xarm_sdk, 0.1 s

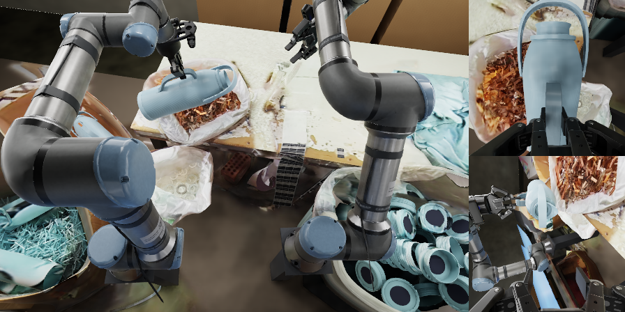R 584 -270 363, -49 76 -42, 8 -44 -89, 64. L 553 107 322, 8 -16 -98, -99 -11 -6, 23. Camera -169 -45 998, 49 -2 -87, -4 -100 0
right.set_servo_cartesian([584.1, -269.6, 363.0, -115.3, 8.8, 28.5])
right.set_gripper_position(622)
left.set_servo_cartesian([552.5, 106.9, 322.0, -176.5, -9.9, -84.0])
left.set_gripper_position(226)

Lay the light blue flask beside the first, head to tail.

right.set_servo_cartesian([582.8, -273.5, 365.6, -115.1, 8.7, 28.7])
left.set_servo_cartesian([553.9, 222.3, 298.0, -173.7, -7.2, -92.0])
left.set_gripper_position(0)
